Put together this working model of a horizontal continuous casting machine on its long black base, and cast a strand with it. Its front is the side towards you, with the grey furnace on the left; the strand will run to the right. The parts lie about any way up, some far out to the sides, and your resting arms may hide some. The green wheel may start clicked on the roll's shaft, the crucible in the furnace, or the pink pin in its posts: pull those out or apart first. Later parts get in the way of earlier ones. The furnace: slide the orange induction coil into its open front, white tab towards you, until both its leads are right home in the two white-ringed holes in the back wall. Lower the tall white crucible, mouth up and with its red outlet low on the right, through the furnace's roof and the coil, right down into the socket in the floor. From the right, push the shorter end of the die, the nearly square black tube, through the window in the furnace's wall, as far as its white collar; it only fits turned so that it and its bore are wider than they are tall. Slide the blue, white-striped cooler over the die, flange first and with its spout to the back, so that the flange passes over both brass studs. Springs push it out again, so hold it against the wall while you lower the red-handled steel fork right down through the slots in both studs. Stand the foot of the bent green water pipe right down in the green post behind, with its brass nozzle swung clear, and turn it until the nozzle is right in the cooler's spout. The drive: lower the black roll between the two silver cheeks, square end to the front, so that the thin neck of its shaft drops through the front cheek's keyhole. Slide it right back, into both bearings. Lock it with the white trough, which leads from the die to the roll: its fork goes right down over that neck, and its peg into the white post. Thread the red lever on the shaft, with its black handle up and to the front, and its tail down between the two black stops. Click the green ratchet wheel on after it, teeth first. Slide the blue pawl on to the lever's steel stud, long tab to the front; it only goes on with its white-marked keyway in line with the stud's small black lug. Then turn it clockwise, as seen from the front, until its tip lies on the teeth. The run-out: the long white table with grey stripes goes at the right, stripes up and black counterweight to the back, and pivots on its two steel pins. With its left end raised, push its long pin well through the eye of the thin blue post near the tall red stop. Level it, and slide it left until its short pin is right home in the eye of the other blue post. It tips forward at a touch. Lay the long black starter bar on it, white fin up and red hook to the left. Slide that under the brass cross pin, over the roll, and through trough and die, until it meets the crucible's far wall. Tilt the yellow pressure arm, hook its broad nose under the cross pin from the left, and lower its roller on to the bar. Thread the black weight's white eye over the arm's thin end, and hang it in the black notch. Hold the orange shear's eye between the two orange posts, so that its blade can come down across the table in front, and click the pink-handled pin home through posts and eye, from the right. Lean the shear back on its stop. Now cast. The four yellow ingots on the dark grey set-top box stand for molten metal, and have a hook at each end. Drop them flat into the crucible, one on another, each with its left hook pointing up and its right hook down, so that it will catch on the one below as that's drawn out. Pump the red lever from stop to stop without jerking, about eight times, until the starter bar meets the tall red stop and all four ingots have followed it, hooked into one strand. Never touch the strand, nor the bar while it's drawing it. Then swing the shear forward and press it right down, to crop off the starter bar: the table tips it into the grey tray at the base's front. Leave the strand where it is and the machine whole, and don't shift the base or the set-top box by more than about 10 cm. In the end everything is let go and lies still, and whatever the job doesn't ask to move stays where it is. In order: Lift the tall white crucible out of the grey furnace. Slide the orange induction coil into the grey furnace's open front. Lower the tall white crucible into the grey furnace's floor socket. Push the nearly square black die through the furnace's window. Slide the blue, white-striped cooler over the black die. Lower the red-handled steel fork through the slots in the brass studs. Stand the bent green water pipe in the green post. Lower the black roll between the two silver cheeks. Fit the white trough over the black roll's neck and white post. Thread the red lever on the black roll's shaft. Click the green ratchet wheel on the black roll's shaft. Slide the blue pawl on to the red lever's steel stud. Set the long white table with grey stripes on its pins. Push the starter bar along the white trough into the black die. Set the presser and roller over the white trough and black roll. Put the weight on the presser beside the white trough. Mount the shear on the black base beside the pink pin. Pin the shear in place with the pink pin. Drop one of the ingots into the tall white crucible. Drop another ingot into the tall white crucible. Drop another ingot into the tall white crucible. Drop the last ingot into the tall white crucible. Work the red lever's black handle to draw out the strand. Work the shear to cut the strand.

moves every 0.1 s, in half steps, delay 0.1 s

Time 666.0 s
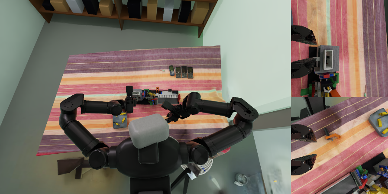C572 R533783294470595497545517588031e619681279 L467780338500587550600501498033e391687290

R480516480501488492500
R480516480501488492500
R486512485501492494500
R485510487501492494500
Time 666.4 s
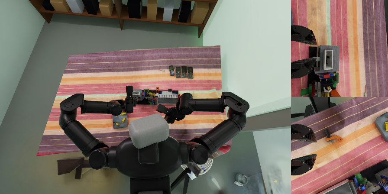C572 R530786290476597497539513591031e612682288 L467780338500587550600501498033e391687290

R482512489501490492500
R476514485503488490500
R478514487503488490500
R478514484501488492500
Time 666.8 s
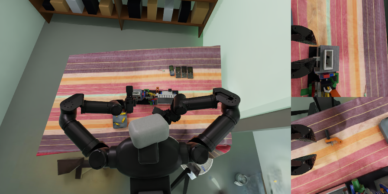C572 R526788288482598497533509594031e605682296 L467780338500587550600501498033e391687290

R483510491501492494500
R483510491501492494500
R480512490503490490500
R476514488503490490500
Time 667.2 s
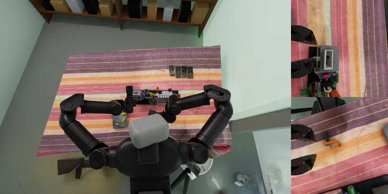C572 R522790286488599497527506596031e595683302 L467780338500587550600501498033e391687290

R479512489501490492500
R483510491502492493500
R485510494502492493500
R488508494501494494500
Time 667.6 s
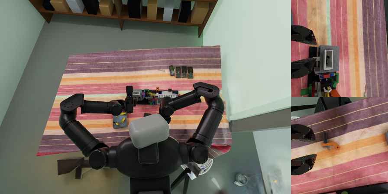C572 R517792284493600498520503598031e585684308 L467780338500587550600501498033e391687290

R489508496501494494500
R490508493499494496500
R490508493500496497500
R491506494502496496500
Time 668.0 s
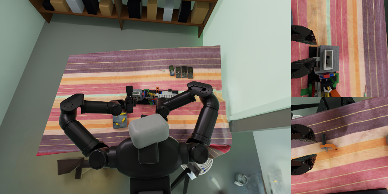C572 R515794283497600499516502599031e578685310 L467780338500587550600501498033e391687290

R492506496502496496500
R492506496500496497500
R493506498500496497500
R493504498500496497500
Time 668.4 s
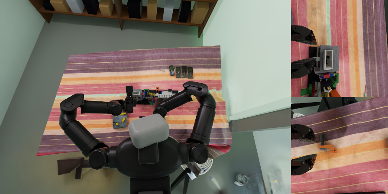C572 R513794282499600500514501599031e573685312 L467780338500587550600501498033e391687290

R495504496502498496500
R495504496501498494500
R494506495499496496500
R493506498
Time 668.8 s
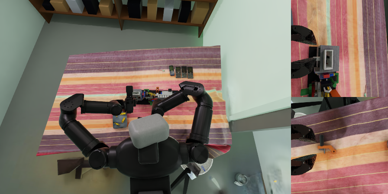C572 R512795282501600500512500599031e569686313 L467780338500587550600501498033e391687290

R494504495500496497500e488518501
R494504495e487520500
R488504494500496497500
R492502499
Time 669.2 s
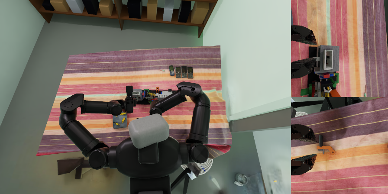C572 R510796281503600500509499600031e566688313 L467780338500587550600501498033e391687290

hold
Re506510498
Re506510498
hold
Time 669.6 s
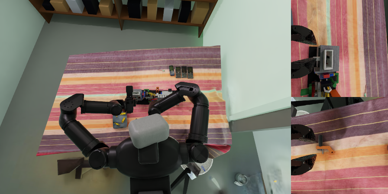C572 R510796281504600501508499600031e564689313 L467780338500587550600501498033e391687290

hold
hold
R500512500
R502524499
R503532498
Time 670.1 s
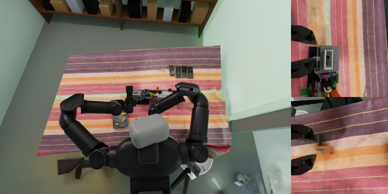C572 R509797281504600501508498600031e564690313 L467780338500587550600501498033e391687290

R502532496
R502532496e502538493
R502522496e504534492
R499522496
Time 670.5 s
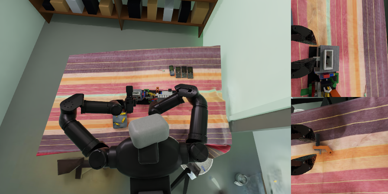C572 R510803281504600501508499600031e564696312 L467780338500587550600501498033e391687290

R497526500502500499500
R500530497
R502532496e501534492
R502532499e504536489
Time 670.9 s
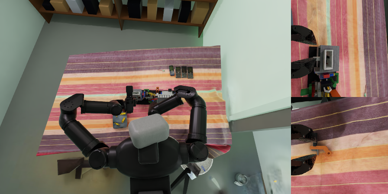C572 R510809281505600502508498600031e564700311 L467780338500587550600501498033e391687290

R500522497
R500522497
R500526497
R502530496
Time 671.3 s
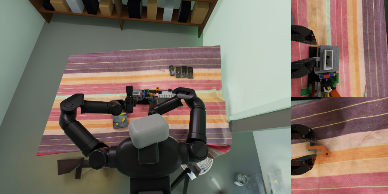C572 R510814281505600502508498600031e564705310 L467780338500587550600501498033e391687290

R500520497e504528489
R502518496e507528490
R499520498
R499516498
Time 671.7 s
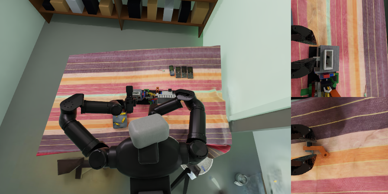C572 R510818281505600502508498600031e565710308 L467780338500587550600501498033e391687290

R502514499
R502508496500500500469
R500504497500500500469
R500500497500500500478
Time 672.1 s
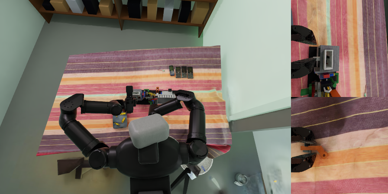C572 R510820281505600502508498600017e565711307 L467780338500587550600501498033e391687290

R500500497500500500490
R500500497500500500490
R500500497500500500490
R500490497
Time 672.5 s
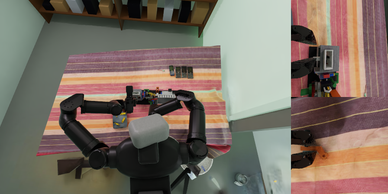C572 R510820281505600502508497600011e565711307 L467780338500587550600501498033e391687290

R500478497
R498478501e509500498
R498476504e509500498
R496474498
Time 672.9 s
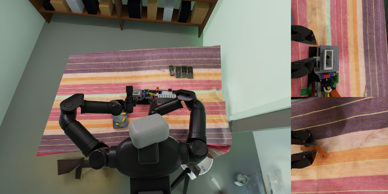C572 R511817281505600502508497600011e566710308 L467780338500587550600501498033e391687290

R497470500
R499468506
R499480506
R498480504
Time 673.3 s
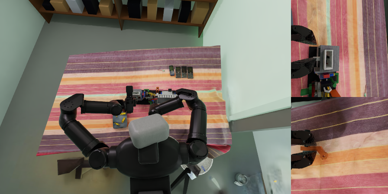C572 R511811281505600502508498600011e567708308 L467780338500587550600501498033e391687290

R500474503
R500468503e507490502
R498468504e507492502
R497470500
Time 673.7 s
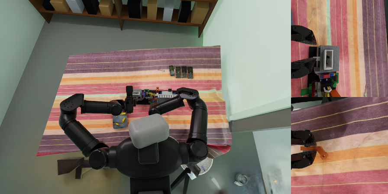C572 R511806281505600502508498600011e568706309 L467780338500587550600501498033e391687290

R498478501
R499488506
R500496503
hold
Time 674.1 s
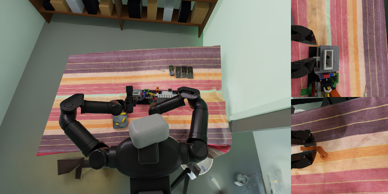C572 R511803281505600502508498600011e569704309 L467780338500587550600501498033e391687289

hold
R506490508496504505490 L500498497508504497500
R512482513492508513490 L501494494514508495500
R515480519492512516490 L499498486514510495500
R512482513492510513490 L500498487512508496500
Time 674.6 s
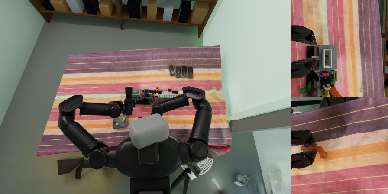C572 R512801283500600498512502599011e576703308 L468778338504583556600499494033e389688287

R511482512492510513490 L500498487511508494500
R511480512491510514490 L503496488514510495500
R515480513492512516490 L500498487514508495500
R512482513494510515490 L502500486511508494500
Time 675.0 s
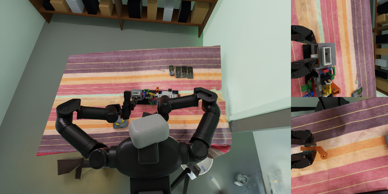C572 R515797285489599493519509598011e589702303 L469776337512576564599496486033e385689283

R514482512492510513490 L500500487514508495500
R512480513492510513490 L500496487515510493500
R515480516491512514490 L499500483514510495500
R511484512492510513490 L497500490512506496500
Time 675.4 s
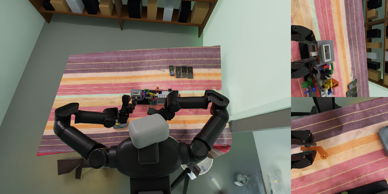C572 R518794288479597488525517595012e601700296 L469775335520567571597494479033e381692278

R511482514494510515490 L499500488511508494500
R507480512492510516490 L502496489514510495500
R512478519492512516490 L499498488514508495500
R508482514494510512490 L499500488511508494500
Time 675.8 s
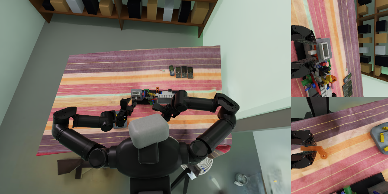C572 R520790291468593485529525592012e610697288 L470773334527558577595493471033e378694274

R507484515494510512490 L496502491512508496493
R501480514491512514490 L497498492515508496493
R507478520489514516490 L497500490515508496495
R505484516494510512490 L497502492512506496500
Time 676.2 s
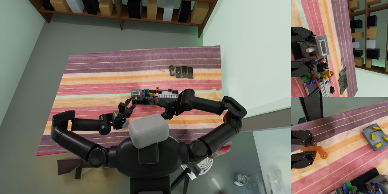C572 R521786294457589482534534588012e616695282 L471771332535548580593493464028e376696269

R502486519494510512490 L497502492511506494500
R495480516491510514490 L498498491514508495500
R498480524492512513490 L497500490515510496500
R496482518494510512490 L496502491512508496500
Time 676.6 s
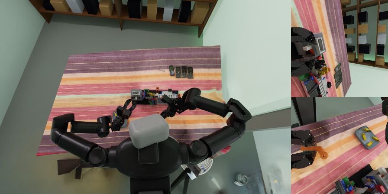C572 R521782297448583481536542583012e619694277 L472769331542538582590494457028e375698266

R495484516492508513490 L495502494510506497500
R493482518491510514490 L498500494512508496500
R495480524492512513490 L500498493514508495500
R495478519492510513490 L497500492515508496500
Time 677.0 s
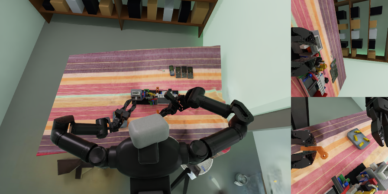C572 R520778301439576481537550578012e621693275 L472768329549528583587495451028e375700265

R493480520492510513490 L500500490513508498500
R493480520492510513490 L500500493512508496500
R494480522492510513490 L501498492514510495500
R493478520492510513490 L501498494515508496500
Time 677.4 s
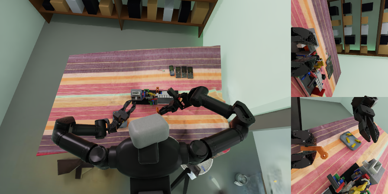C572 R518774305430569481538558573012e622693273 L472766327555518582583498445028e375702264

R497486515494508509490 L500500497509506498500
R494486515494506509490 L502498496509506496500
R489482516493508510490 L502492493514508495500
R487480520492510513490 L501496492513508498500
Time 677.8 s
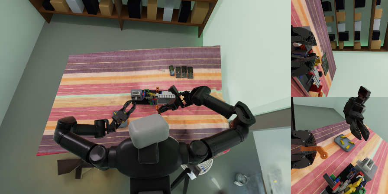C572 R517770308424563482537564568012e622693272 L473765326560509580580500440028e376705264

R487480520492510513490 L500494493512508496500
R492486516494506509490 L499494496509506496500
R488486514494506509490 L503494490510506497500
R482484516494508512490 L506486485514508495500
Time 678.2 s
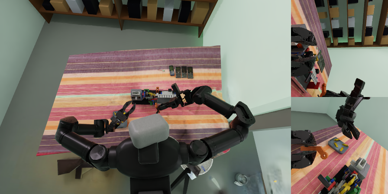C572 R515766312419556484536570562012e622693272 L473764324564501577577503436028e377707265

R482482516492510513490 L505484484514508495500
R482482516492510513490 L503486485515508496500
R485488514494506509490 L503490490510506497500
R486490511496504508490 L503488490508504497500
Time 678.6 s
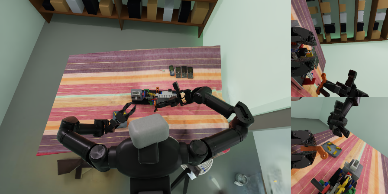C572 R512763315413548488534575557012e621694273 L474760321568492572573507432028e378709265

R484488512496506511490 L505482484509506496500
R484486512494508512490 L505480481510506497500
R484488512493508510490 L504482482510506497500
R483488511494506509490 L504480482511506494500
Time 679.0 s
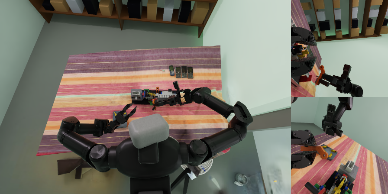C572 R509760318410542490531579552012e621696273 L475756317571485568570510429028e378710265

R484490509496506508490 L503484485509504496500
R484490512494506509490 L512484493508504497500
R482490513493506510490 L517482499508504497500
R480486513494508512490 L521478501508504497500
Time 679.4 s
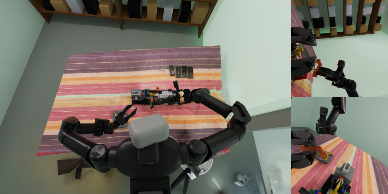C572 R505758320407535493528583548012e620697274 L477753314573479565568513428028e379711265

R481486512494508512490 L521480501509504498500
R480488510493506510490 L524476502508504497500
R486492508496504508490 L517482502506504498500
R486492511496506508490 L508490501
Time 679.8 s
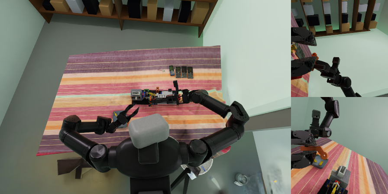C572 R502756323404528497524587543012e619699275 L481749314575475561566516426028e380711267

R484488512494508509490
R483488511494506509490
R484490509494506509490
R484490509496506508490
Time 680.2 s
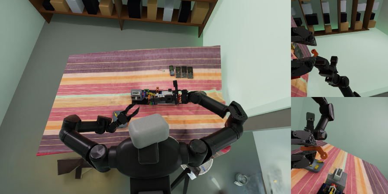C572 R499753325403522500521590538012e619700275 L481748314575474561565516426028e380711267

R486492508496504508490
R488494507498504507490
R489494506496504505490
R490492503496502505490
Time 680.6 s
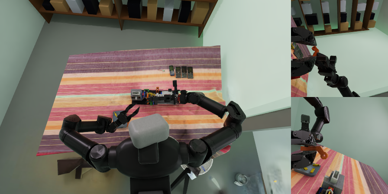C572 R497752327402518504518592535012e618702276 L482748314575474561565516426028e380711267

R488492504498502507490
R490494507499504506490
R492496506498504504490
R492494503498502504490
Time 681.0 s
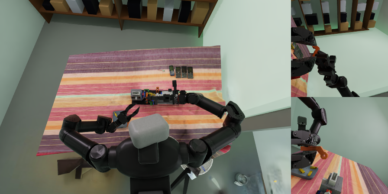C572 R495751328401514506515593533012e617703276 L482748314575474561565516426028e380711267

R491494502498502504490
R491494504496502505490
R490494503
R491494504498502504490
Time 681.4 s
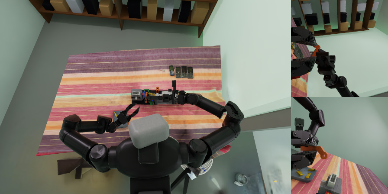C572 R494750329401512507514594531012e617704277 L482748314575474561565516426028e380711267

R494494505498504504490
R492496503498504504490
R491494502498502504490
R492494503498502504490
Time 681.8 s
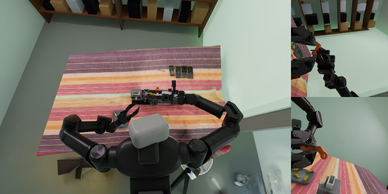C572 R492749330401510509512595530012e616704277 L482748314575474561565516426028e380711267

R494496502
hold
hold
hold
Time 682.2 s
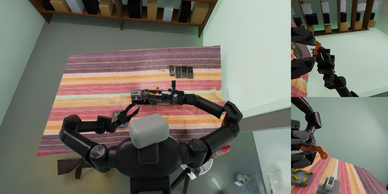C572 R492749331401509510511595529012e616705277 L482748314575474561565516426028e380711267

L509498508
L517496515
L521494517
L519492515499500498500
L519492515
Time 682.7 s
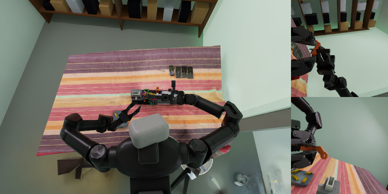C572 R492748331401508510511595529012e616705277 L484748317575474560565517426028e382712269

L515494513
L512494509
L512496509
L512494509
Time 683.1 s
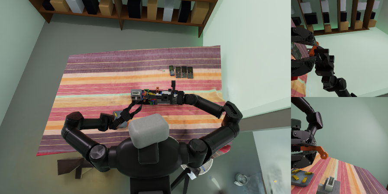C572 R492748331401508510511595529012e616705277 L487747319575474560565516426028e383712271

L512494509
L510496507
L510496507
L508496507
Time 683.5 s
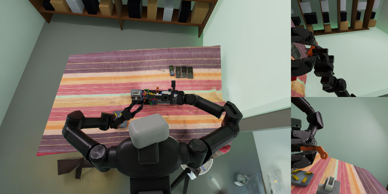C572 R492748331401508510511595529012e616705277 L489746321575474560565516426028e384712273

L508496507
L506496505
L506496505
L508496507
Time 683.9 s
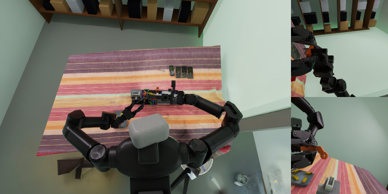C572 R492748331401508510511595529012e616705277 L491746322575474560565516426028e385712274

L509496506
L509496506
L508496507
L508496507
